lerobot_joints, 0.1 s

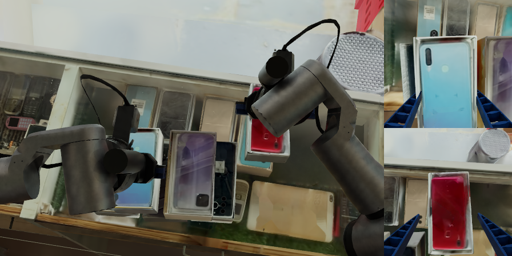R joints -75 -44 42 -78 -57 92 -47, 539 -170 94, 34 -1 -94, -1 -100 1, 100. L joints -84 63 -61 -119 79 82 12, 388 104 107, 31 -10 -95, 0 -99 11, 82. Camera 143 -24 958, 37 2 -93, 7 -100 0
{"right_j1.pos": -74.9, "right_j2.pos": -44.1, "right_j3.pos": 42.0, "right_j4.pos": -78.4, "right_j5.pos": -56.9, "right_j6.pos": 92.3, "right_j7.pos": -47.2, "right_grip.pos": 99, "left_j1.pos": -83.6, "left_j2.pos": 62.8, "left_j3.pos": -60.9, "left_j4.pos": -119.3, "left_j5.pos": 79.2, "left_j6.pos": 81.9, "left_j7.pos": 11.8, "left_grip.pos": 81}

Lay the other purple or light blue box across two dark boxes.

{"right_j1.pos": -74.7, "right_j2.pos": -44.0, "right_j3.pos": 42.2, "right_j4.pos": -78.4, "right_j5.pos": -56.8, "right_j6.pos": 92.2, "right_j7.pos": -47.2, "right_grip.pos": 100, "left_j1.pos": -83.6, "left_j2.pos": 62.8, "left_j3.pos": -60.9, "left_j4.pos": -119.3, "left_j5.pos": 79.2, "left_j6.pos": 81.9, "left_j7.pos": 11.8, "left_grip.pos": 64}
